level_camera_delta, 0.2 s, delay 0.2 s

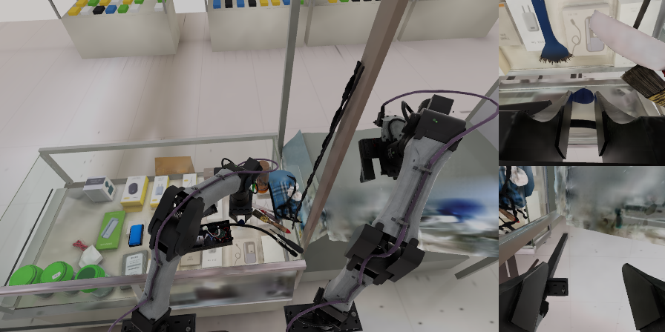R 337 559 419, -5 88 46, 100 1 9, 87. L -45 847 448, -1 99 13, 100 1 -1, 26. Camera 861, -1 77 63, 100 2 0

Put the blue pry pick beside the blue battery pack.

R500500500 L504487509502500499493
